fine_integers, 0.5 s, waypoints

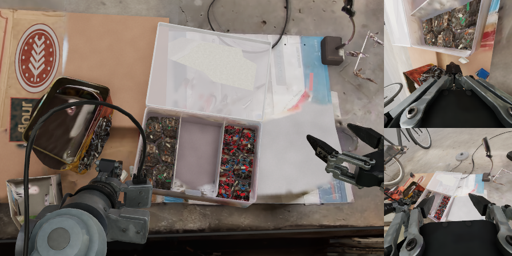R 503 -262 225, 70 41 -59, 32 -91 -26, 83. L 502 75 30, 58 -13 -80, -80 7 -59, 0. Camera 292 2 849, 33 -8 -94, -1 -100 8
50349,-26175,22535,-24892,-2565,-11603,8325,50200,7513,2957,-17834,20006,-7199,0

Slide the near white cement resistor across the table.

50359,-26180,22540,-24807,-2449,-11613,8210,50396,6636,2066,-17862,20307,-6728,0
